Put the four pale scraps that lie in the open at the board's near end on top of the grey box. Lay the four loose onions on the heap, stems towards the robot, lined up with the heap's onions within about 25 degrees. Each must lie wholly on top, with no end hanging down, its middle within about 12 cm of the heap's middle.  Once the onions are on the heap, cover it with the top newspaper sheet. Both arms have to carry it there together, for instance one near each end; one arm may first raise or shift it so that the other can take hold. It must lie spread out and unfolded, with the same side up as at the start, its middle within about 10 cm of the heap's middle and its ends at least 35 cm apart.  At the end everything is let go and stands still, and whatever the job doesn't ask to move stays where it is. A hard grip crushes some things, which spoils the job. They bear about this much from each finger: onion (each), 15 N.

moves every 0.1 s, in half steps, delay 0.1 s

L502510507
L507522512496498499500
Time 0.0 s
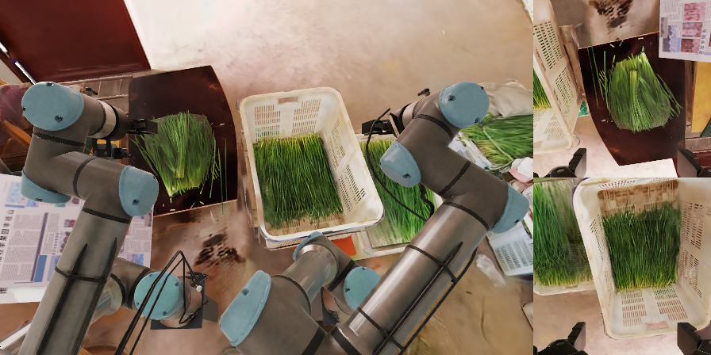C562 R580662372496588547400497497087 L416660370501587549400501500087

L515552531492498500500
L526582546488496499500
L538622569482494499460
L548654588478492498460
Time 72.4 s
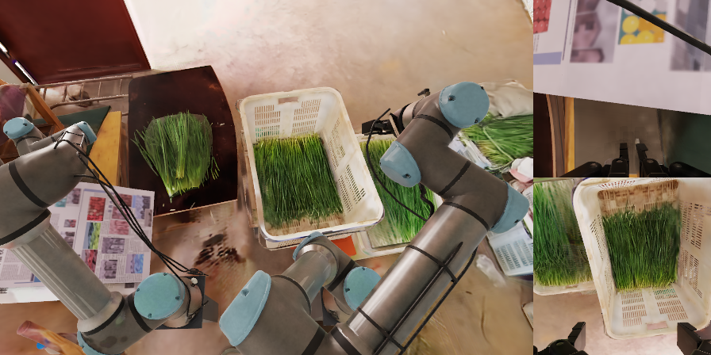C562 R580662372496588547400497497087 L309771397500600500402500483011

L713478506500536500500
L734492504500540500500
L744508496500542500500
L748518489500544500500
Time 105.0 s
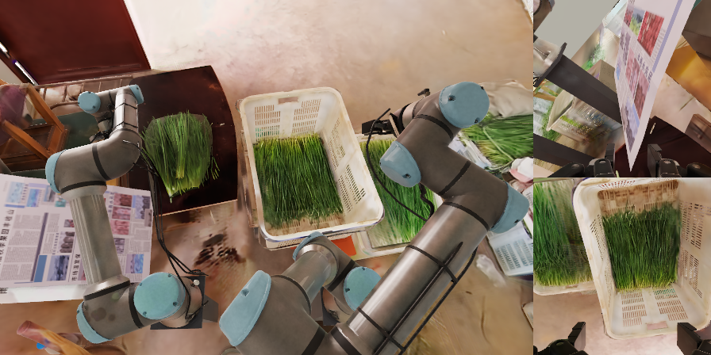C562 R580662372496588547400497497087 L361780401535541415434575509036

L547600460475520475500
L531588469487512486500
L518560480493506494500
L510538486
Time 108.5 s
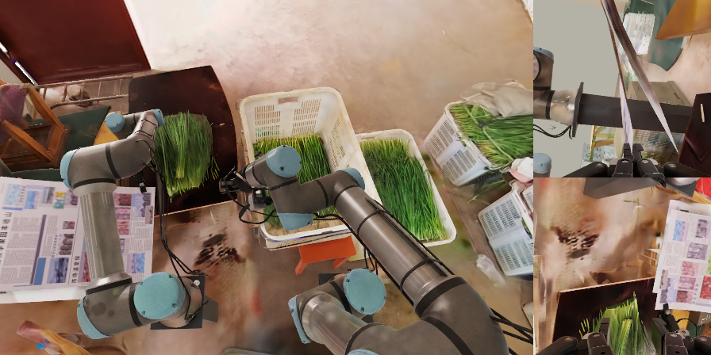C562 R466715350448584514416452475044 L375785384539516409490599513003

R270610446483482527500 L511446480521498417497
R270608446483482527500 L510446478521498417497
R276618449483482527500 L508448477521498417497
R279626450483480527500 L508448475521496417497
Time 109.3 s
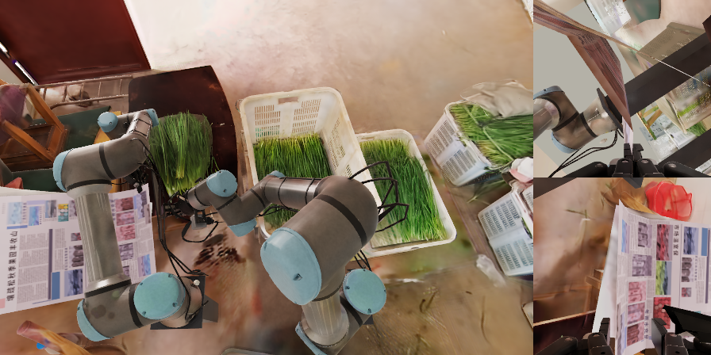C562 R414745340432573496431434472044 L377773378547501412554579530003

R402630481 L503472488510498459497
R431602489 L502482492506498475497
R456568493 L501490496501500486497
R474540496 L500494498500500492497
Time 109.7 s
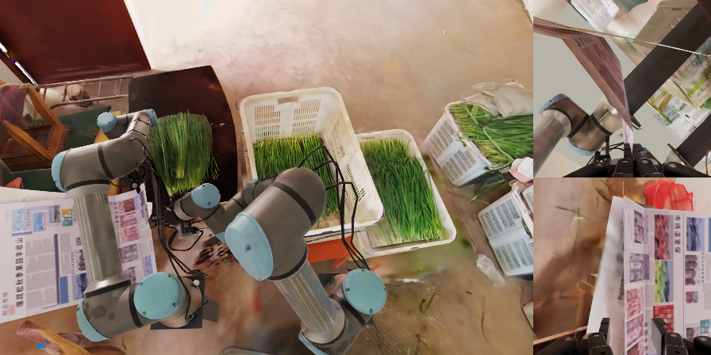C562 R403760338431572495431433471044 L378770377547497412566568533003

R486522497
R494510499
R496506499
hold
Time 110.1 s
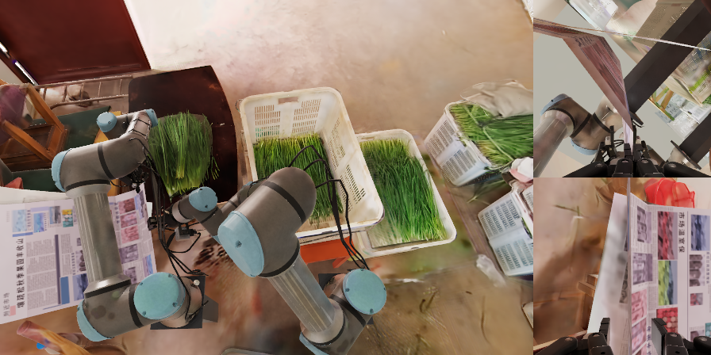C562 R401763337431572495432433471044 L378769377547496412567566533003

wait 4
R496504499
R490510499
R476524498
R462538496
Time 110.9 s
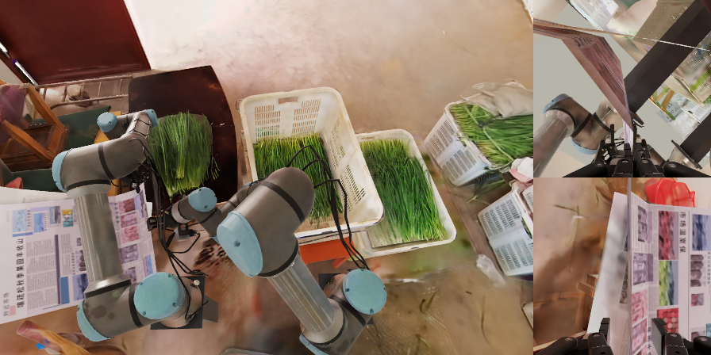C562 R400764337431572495432433471044 L378770377547496412567566533003

R452550496
R445558496
R450552495
R457544497
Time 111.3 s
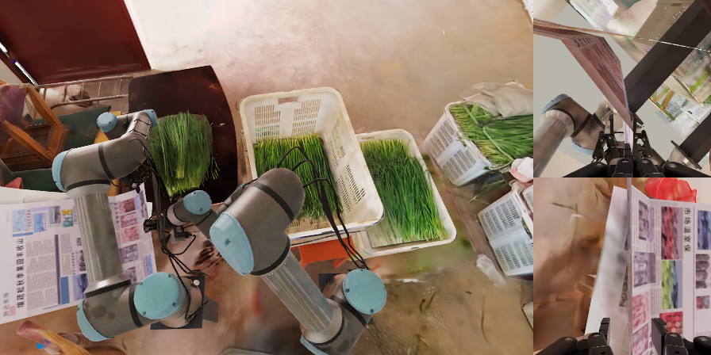C562 R395770337431572495432433471044 L378770377547496412567566533003

R472530497500500500460
R482520498500500500460
R490512499500500500460
R494506499
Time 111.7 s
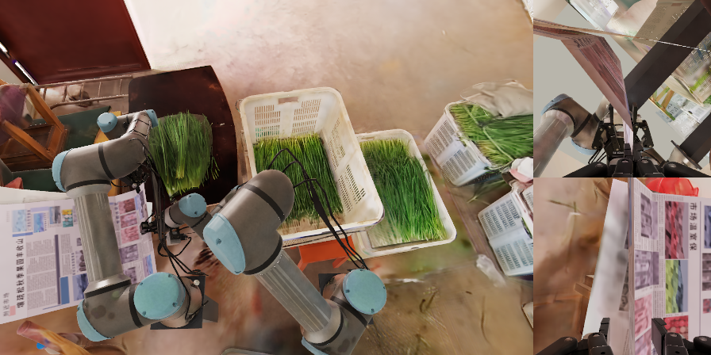C562 R391773336431572495432433471030 L378770377547496412567566533003

R498504500500500500470
R500502500500500500485
hold
hold
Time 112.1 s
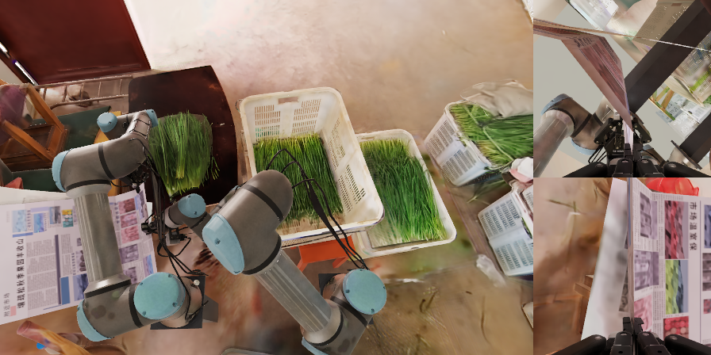C562 R391774336431572495432433471002 L378770377547496412567566533003

hold
hold
L500500502500500500535
L500500502500500500535
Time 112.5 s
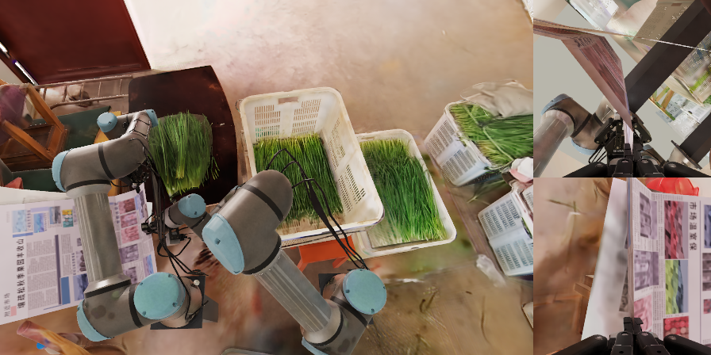C562 R391774336431572495432433471002 L378770377547496412567566533003

L492498515500500500535
L485498525500500500535
L472490545500498500528
L461482558500498502512
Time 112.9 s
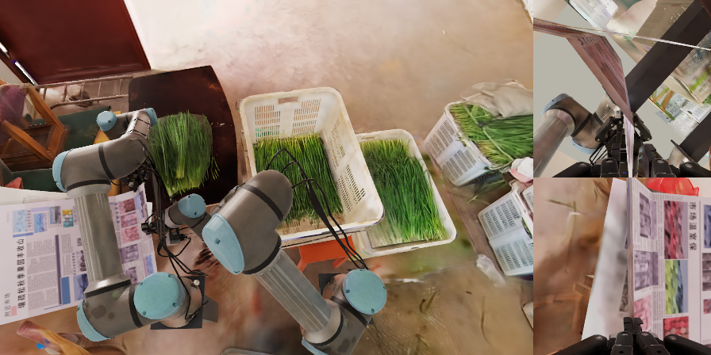C562 R391774336431572495432433471002 L377769379547496412567566533038

L462452538498486510500
L468428513496474517500
L475388469493458527500
L482354433491446537500
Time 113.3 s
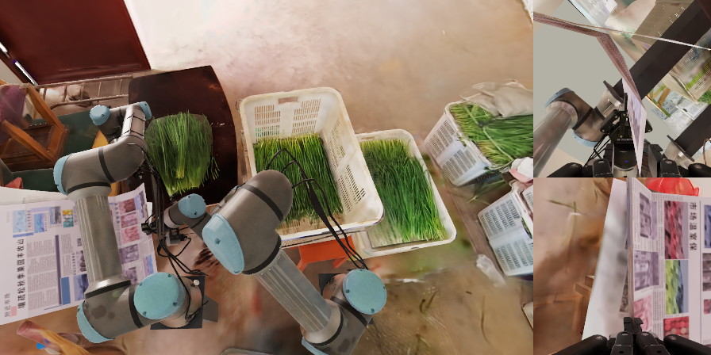C562 R391774336431572495432433471002 L372763383553497415562570537037

L480336398489434543500
L477330370486426548500
L466348341485422550500
L455368319485420552500
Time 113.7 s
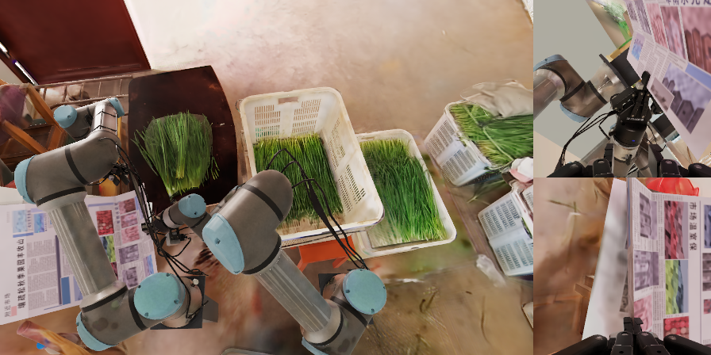C562 R391774336431572495431433471002 L369743371574506433536581547037

L443398302485420552500
L435420292485420550500
L426440285485422550500
L419454283485422550500
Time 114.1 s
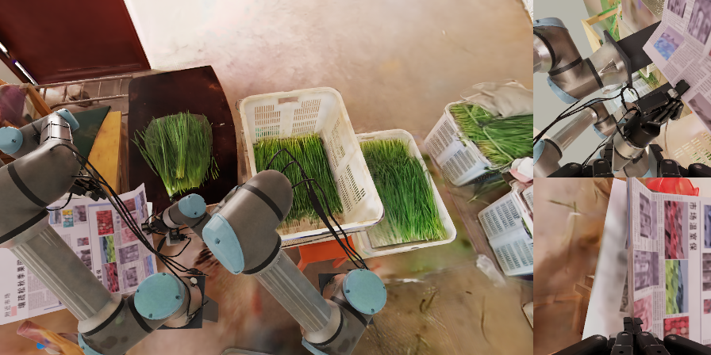C562 R391774336431572495431433471002 L362730347589520460502588548037

L408464285486422548500
L400472285486424548500
L391478289489430536500
L381484293492436525500
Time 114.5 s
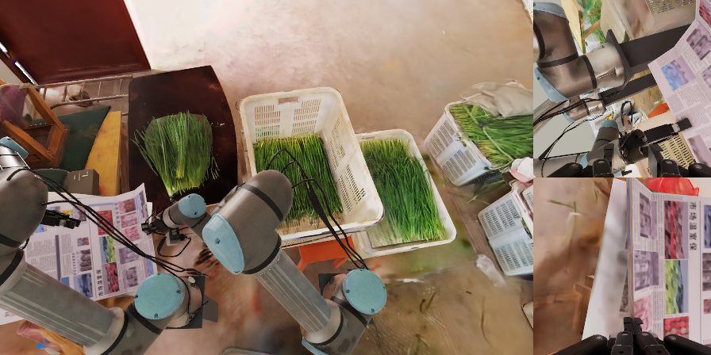C562 R391774336431572495432433471002 L350726322592537487470587539037

L370490298495440513500
L362496302497444505500
L353500306498446501500
L348506309498448500500
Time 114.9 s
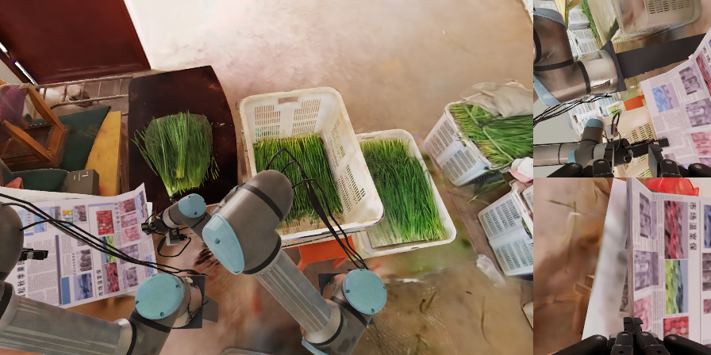C562 R391774336431572495432433471002 L334724298590542509457586528037

L344510310500450500500
L343512312500450500500
L342526318500448500500
L340540325500448500500
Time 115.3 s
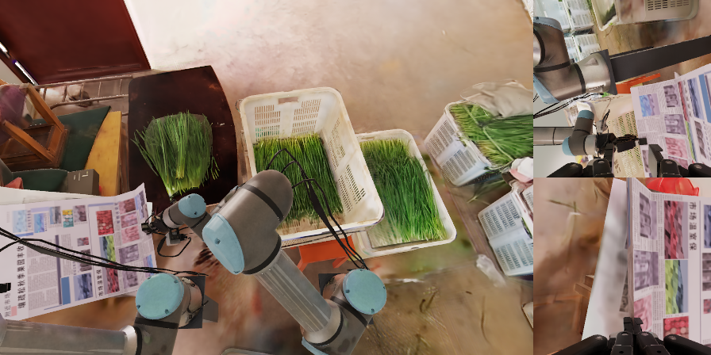C562 R391774336431572495432433471002 L315725276586542528452586518037

L347580354500448500500
L355614379500448500500
L388634422500456500500
L419644455500464500500
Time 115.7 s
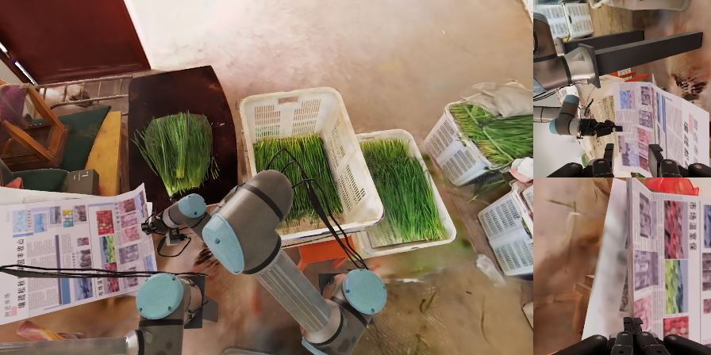C562 R391774336431572495432433471002 L297734259578543546449586507037

L453624484500476500500
L479602503500484500500
L494568509500492500500
L502544509
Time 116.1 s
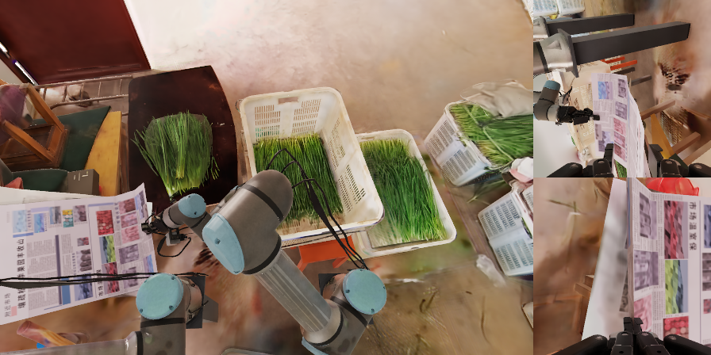C562 R391774336431572495432433471002 L291748257573543553448585502037

L503526505
L501516502
L502510500
L502506500
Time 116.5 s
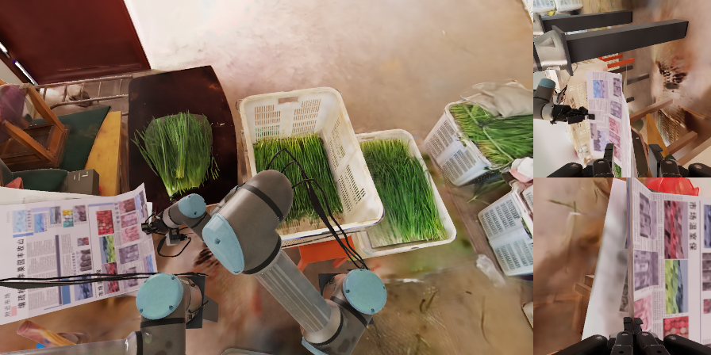C562 R391774336431572495432433471002 L292751258573543554448585502037

hold
hold
hold
hold
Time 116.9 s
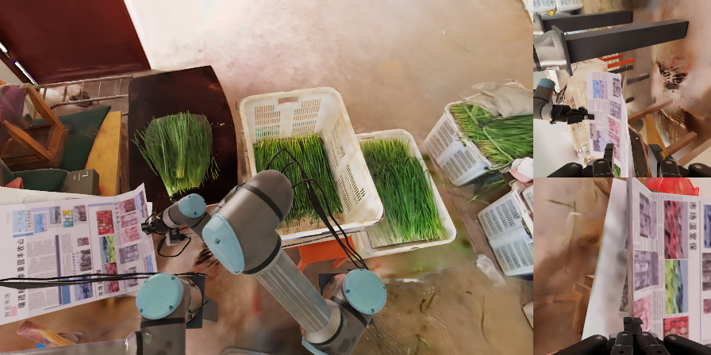C562 R391774336431572495432433471002 L292752258573543554449586502037

hold
L509504506
L517510513
L535520525
L550526537
L552528538
L550526537
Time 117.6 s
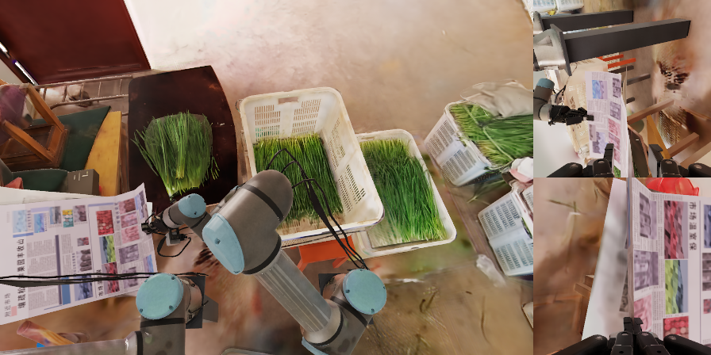C562 R391774336431572495432433471002 L296755261573542554449586502037

L536518528500500500462
L524510519500500500463
L514504510500500500462
L507502506
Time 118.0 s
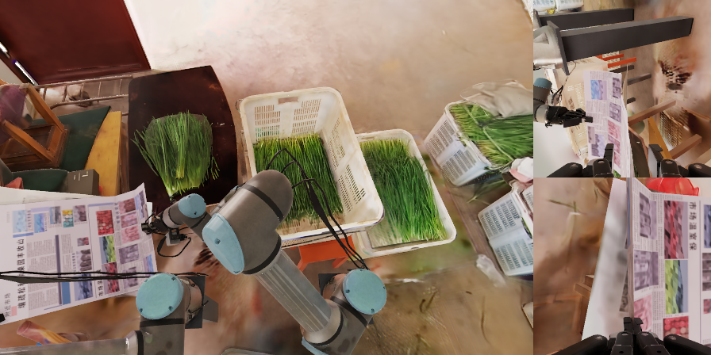C562 R391774336431572495432433471002 L301757264573542554449586502029

L501500502500500500471
L500498500500500502487
hold
hold
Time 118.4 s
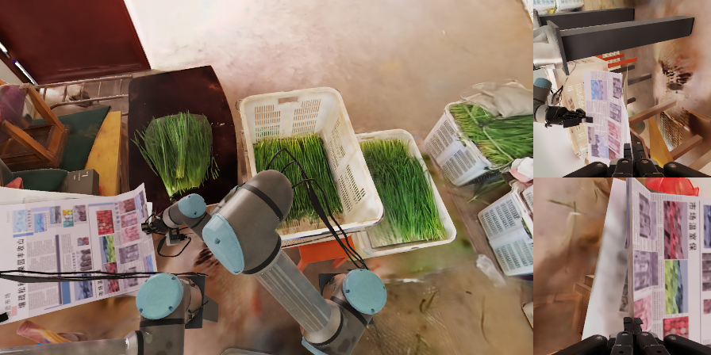C562 R391774336431572495432433471002 L301757265573542554449586502003

hold
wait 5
R502486500 L501490504498500501497
R506474501499502496498 L502480507497500503497
R517434504498504491498 L508448518493500513497
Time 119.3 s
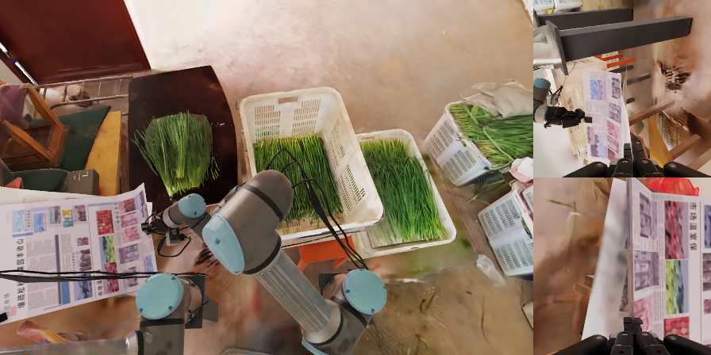C562 R391773336431572495432433471002 L301756265573543553448585501003

R527400507495506486498 L513418528489500520497
R545352518493508478498 L525382550481500534497
R559314527493512471498 L536352571476502546497
R576304558490514467498 L551352608472504555497
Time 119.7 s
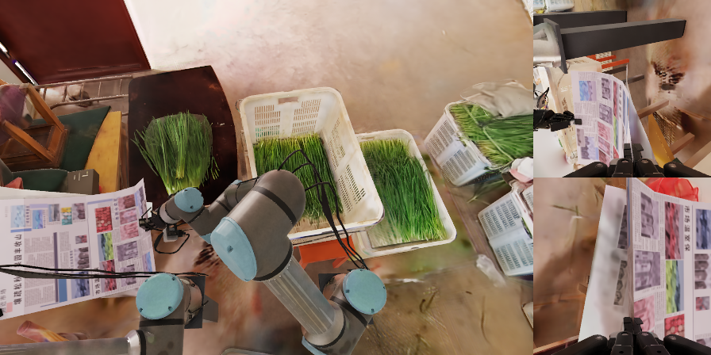C562 R394760338436577495426437475002 L303746269568553551440580497003

R589302582489516462498 L563362642470506561497
R595328615489516462498 L575396676470508561497
R599354639489516462498 L584428699472510561497
R597390655490516467498 L585460718478512556497
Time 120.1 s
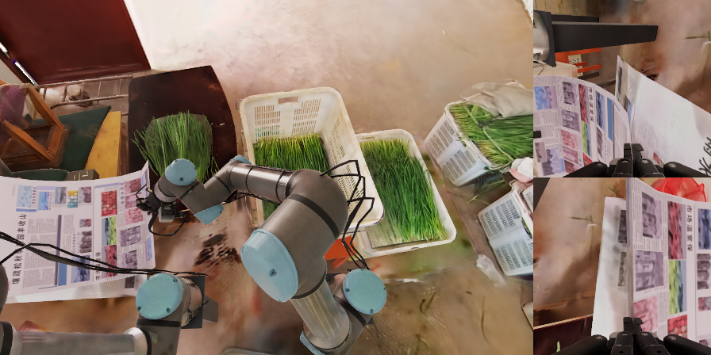C562 R404738349448586495416448482002 L310730286554574540422562490003

R597418665491518469498 L583482727480514553497
R592452668495520478498 L574498737487518544497
R590480667497522487498 L565506741493520535497
R586500666498524493498 L555514747496522524497
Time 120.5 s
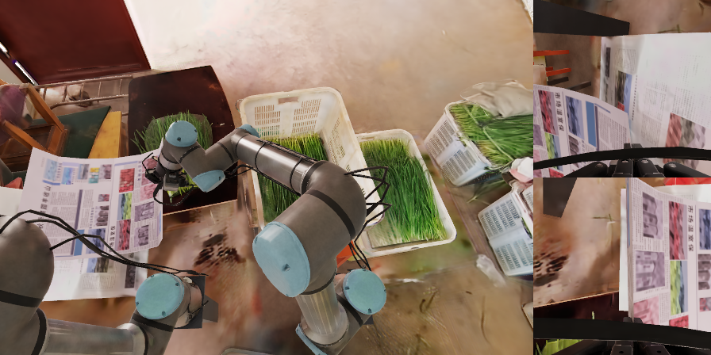C562 R415728368458591496410458491002 L319728314539587531410543491003

R582516665499524496498 L548520749499524514497
R580524667499524498498 L544524750500524508497
R578528666500524498498 L543530752500524502497
R577530668500524500498 L540530756502526500497
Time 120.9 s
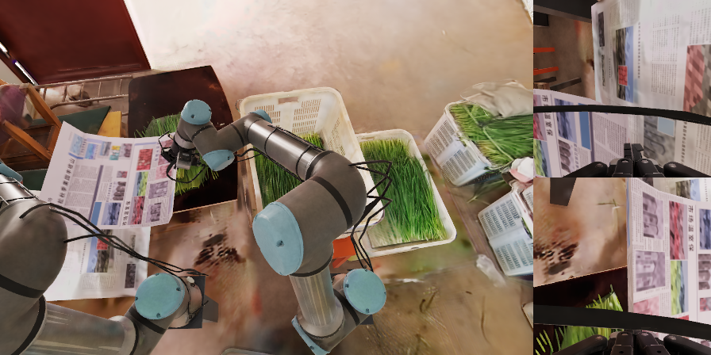C562 R425730388459591500409459500002 L324730343536589526407538499003

R575532668500526500498 L542530758500526500497
R573532667500526498498 L541530760500526498497
R571532669500526498498 L541532760500526498497
R567538666500526494498 L541540760500526494497
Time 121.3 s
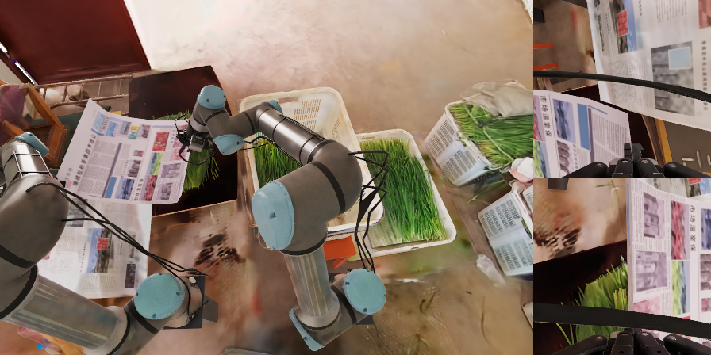C562 R433734408460591504409459509002 L329734374539589522408538509003

R566544663498526491498 L539548762498526491497
R560574653497524489498 L536578742497522487497
R554600646497520487498 L534606723498520485497
R545638625497514489498 L529644679498514485497
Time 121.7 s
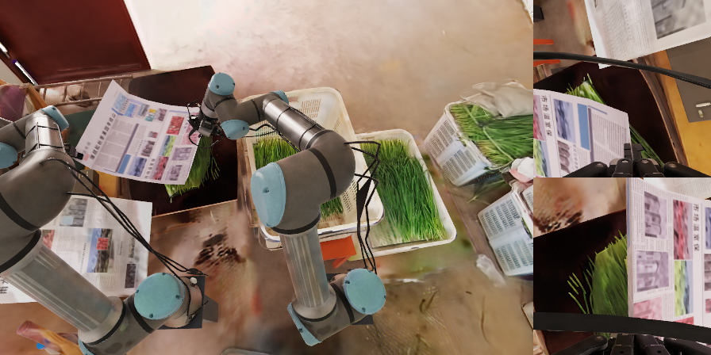C562 R441740427464593508409463519002 L333740404544588518411541518003

R535668606497508489498 L524674640498508485497
R526682583498504491498 L522686602497504489497
R520688567500502494498 L516690574498502493497
R515668547 L514668551
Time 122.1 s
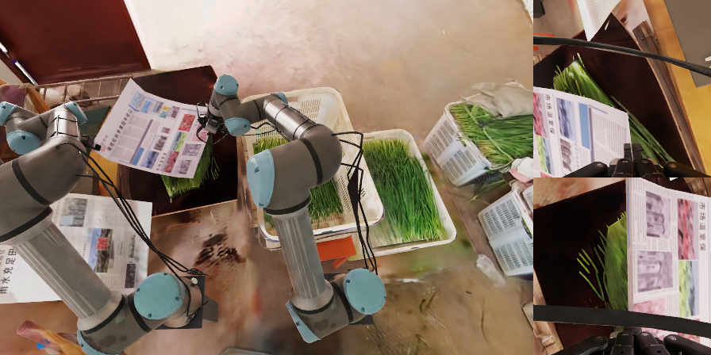C562 R445759439468594508408467523002 L335760420550586515414546521003

R512646534 L512646536
R509620523 L509620523
R507602514 L505602514
R504582509 L504582509
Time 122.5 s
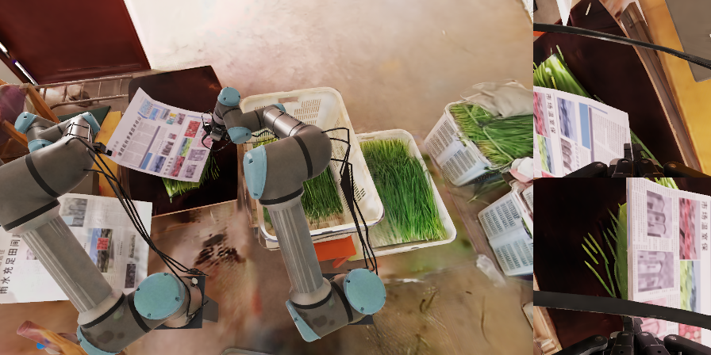C562 R446776443469595508408468523002 L336777424550585515414547521003

R503568505 L503568505
R503548503 L503548505
R501532502 L501532502
R501518502 L501520502
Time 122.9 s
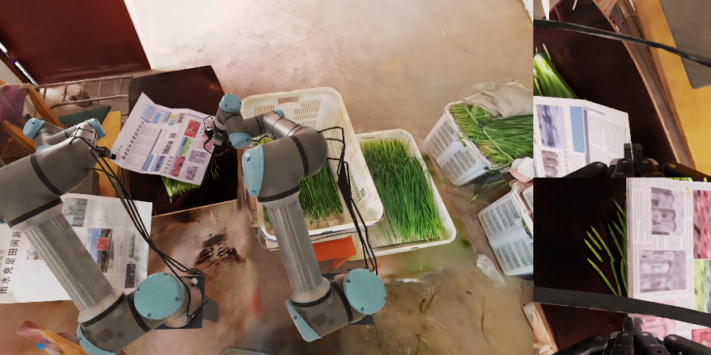C562 R446783443469595508408468523002 L336784425550585515414547521003

R502510500 L501510502
R501506502 L501506502
R502504500 L501504502
R502504500
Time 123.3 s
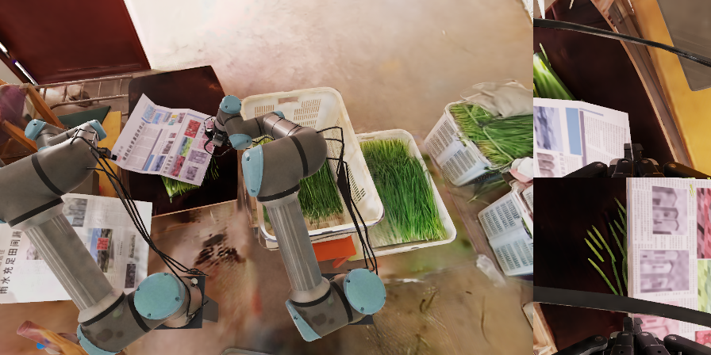C562 R446784443469595508408468523002 L336785425550585515414547521003

hold
hold
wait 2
R502500499500500500540 L498500500500500500540
R504500499500500500540 L494500500500500500540
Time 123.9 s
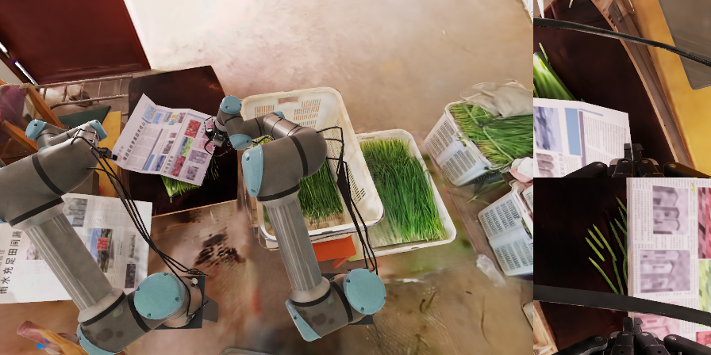C562 R446785443469595508408468523002 L337786425550585515414547521003

R513494497500500500540 L483496502500500500540
R522488495500500500540 L472494503500500500540
R533458492500500500528 L452470502500500500534
R542430490500500500513 L435450498500500500518
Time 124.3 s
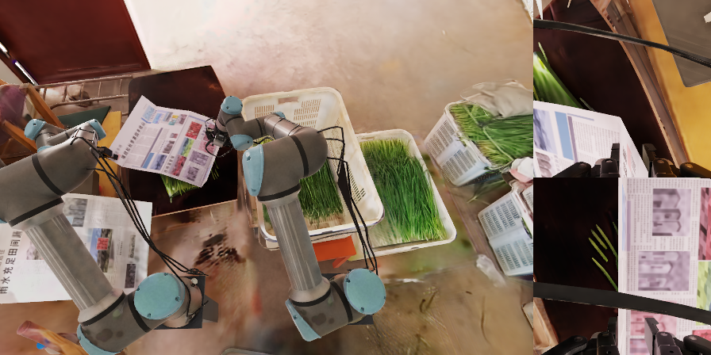C562 R448784443469595508408468523042 L335785426550585515414547521041

R540400489 L431418495
R535378490 L434394492
R527364492 L451374492
R520354495 L462356495
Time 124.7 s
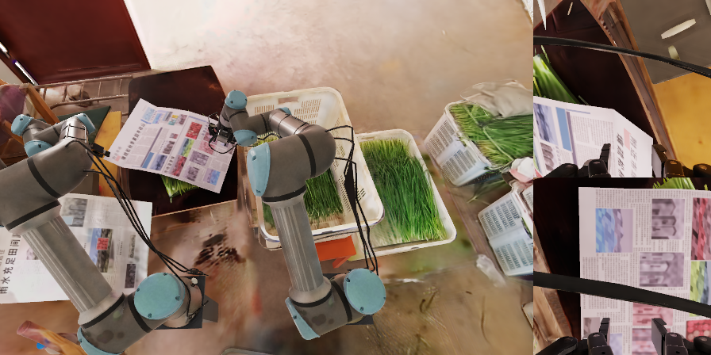C562 R453773442469595508408468523044 L327776425551585515414547521044

R514354495 L474352496
R509356496 L480352497
R506378500 L486374499
R504400499 L490398499
